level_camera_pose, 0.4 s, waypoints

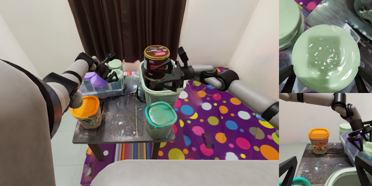R 74 357 440, -99 13 -2, -2 0 100, 89. L -163 509 632, 46 79 41, 67 -1 -74, 85. Base. Camera 619, -1 72 70, 100 1 0
R518589360401513498498500600089 L459627408546579541567499426085 B500500500

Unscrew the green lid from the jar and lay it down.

R518589360401513497497500600090 L460614407549579535560498420044 B500500501
